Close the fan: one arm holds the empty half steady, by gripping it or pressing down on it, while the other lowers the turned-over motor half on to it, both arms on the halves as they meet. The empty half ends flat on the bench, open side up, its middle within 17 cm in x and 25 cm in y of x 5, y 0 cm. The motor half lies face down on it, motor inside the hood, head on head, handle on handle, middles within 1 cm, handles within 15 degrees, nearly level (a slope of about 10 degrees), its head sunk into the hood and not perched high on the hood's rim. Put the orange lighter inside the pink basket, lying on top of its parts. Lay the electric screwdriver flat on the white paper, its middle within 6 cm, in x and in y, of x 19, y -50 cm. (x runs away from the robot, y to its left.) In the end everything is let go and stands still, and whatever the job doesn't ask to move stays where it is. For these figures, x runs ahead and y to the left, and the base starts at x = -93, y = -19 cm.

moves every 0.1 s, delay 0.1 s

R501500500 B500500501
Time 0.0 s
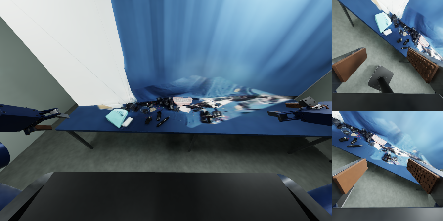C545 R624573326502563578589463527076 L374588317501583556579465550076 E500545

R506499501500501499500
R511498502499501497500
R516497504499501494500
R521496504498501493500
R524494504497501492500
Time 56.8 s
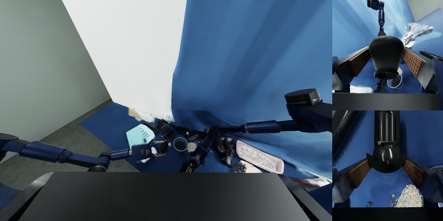C545 R556707310477594475427500568062 L500638313598503518513559420062 E500545

R458508508500514500490
R457507506500514500490
R459506505500513501490
R467504503500510501490
R479502501500506501490
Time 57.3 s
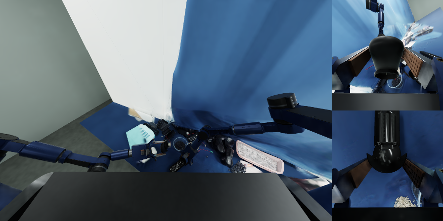C545 R535711314471594482447500585062 L500638313598503518513559420062 E500545

R492501499
hold
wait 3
R500501500
R500503500
R500504500
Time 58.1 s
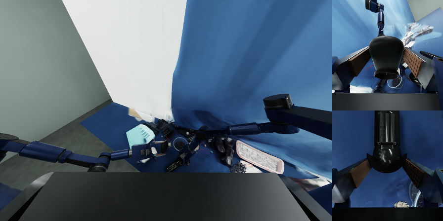C545 R532712315470594483450500587062 L500638313598503518513559420062 E500545

R500504500
R500503500
R500503500
R500502500
R500502499
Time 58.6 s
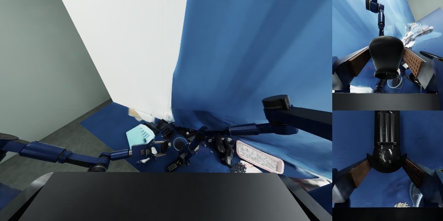C545 R532713315470594483450500587062 L500638313598503518513559420062 E500545

R500503499
R500503500
R500503500
R500503500
R500503500
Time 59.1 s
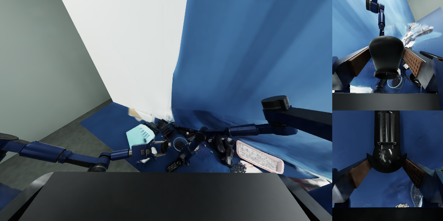C545 R532715315470594483450500587062 L500638313598503518513559420062 E500545

R500503500
R500502500
hold
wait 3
L502503498501501501490
L506510490505504504490
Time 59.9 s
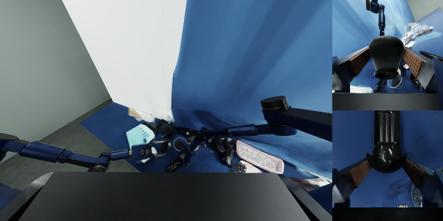C545 R532715315470594483451500587062 L500638312598503518512559420062 E500545

L512519480510507507490
L516529472514510510490
L518538466519513513490
L518546463523516514490
L517551462526518515490
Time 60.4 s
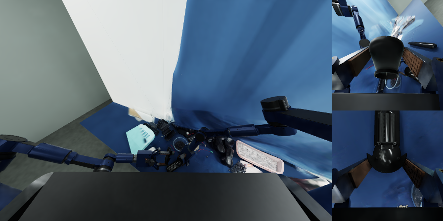C545 R532715315470594483451500587062 L507654299598519502486578439062 E500545

L513556465529519517490
L510559470532521517490
L507559478534521517490
L505556487535522517490
L502552497536522517490
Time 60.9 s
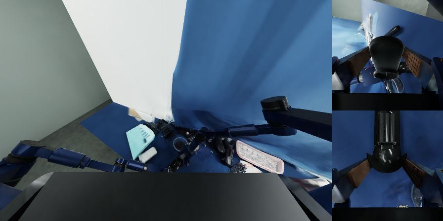C545 R532715315470594483451500587062 L512686284584554489447584507062 E500545

L501545506535520516490
L500537515534519515504
L501528521532518515490
L501519525530516514493
L502510526526513512493
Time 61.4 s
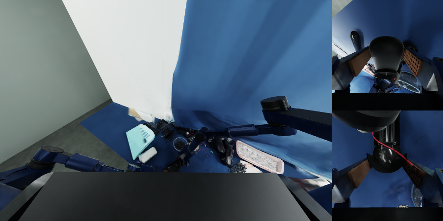C545 R532715315470594483451500587062 L511707292561579507442539572062 E500545

L502505524522511511493
L502501520518508509490
L502498515513506507490
L502498507507503503490
L501500502502501501504
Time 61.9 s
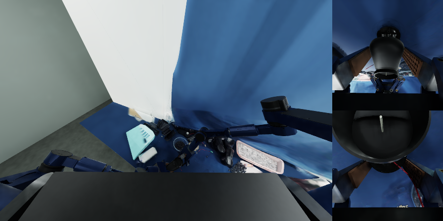C545 R532715315470594483451500587062 L511709303550583526452501588062 E500545

hold
L500500500500500500490
hold
hold
hold
